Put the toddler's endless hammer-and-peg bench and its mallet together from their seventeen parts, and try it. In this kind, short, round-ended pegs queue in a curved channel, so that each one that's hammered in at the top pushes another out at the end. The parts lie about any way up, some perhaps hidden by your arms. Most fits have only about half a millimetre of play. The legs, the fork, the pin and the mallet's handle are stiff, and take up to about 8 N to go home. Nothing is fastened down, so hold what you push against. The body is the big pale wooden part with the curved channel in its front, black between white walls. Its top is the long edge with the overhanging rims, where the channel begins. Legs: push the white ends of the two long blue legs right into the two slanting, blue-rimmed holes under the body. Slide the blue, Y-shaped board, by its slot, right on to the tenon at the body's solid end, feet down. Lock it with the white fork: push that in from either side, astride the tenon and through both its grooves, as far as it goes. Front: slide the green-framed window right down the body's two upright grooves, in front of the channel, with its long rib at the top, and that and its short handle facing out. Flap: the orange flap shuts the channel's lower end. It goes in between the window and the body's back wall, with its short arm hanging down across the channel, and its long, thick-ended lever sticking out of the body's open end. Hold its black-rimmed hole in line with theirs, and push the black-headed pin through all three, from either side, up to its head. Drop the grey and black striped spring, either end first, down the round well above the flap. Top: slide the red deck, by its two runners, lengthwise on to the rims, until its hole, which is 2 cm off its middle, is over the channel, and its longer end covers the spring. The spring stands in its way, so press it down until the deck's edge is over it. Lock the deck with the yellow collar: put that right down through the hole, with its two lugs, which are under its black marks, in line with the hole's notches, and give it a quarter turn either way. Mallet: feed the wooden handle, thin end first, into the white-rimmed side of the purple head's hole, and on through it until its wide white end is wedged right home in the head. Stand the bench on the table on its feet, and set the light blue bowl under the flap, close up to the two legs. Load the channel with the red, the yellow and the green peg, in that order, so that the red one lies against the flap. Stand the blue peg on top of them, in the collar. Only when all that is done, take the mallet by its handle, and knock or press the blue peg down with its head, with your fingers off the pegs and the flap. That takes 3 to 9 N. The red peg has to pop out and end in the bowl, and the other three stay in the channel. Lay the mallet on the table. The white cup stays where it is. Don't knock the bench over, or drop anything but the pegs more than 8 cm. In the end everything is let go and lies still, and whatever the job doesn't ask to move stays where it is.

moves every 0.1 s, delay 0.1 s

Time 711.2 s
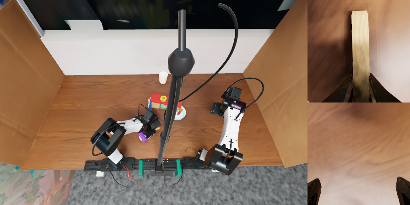C557 R603699354518591537591500458076 L501750344532593516555495416014

L502502506504503500490
L500502504503503501490
L500502503503503501490
L500502503503503501490
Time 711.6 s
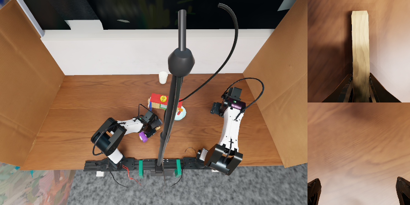C557 R603699354518591537591500458076 L502750345533593517555496416014

L499502503503503501490
L499502503503503501490
L499502503503503501490
L499502503503503501490
L500502503503503501490
L499502503503503501490
L499502503503503501490
L499502503503503501490
L499502503503503501490
L500502502502502501490
L500501500501500500490
L500501501501500500516
L500501501501501500516
L500501501501502501513
L497501503503502502500
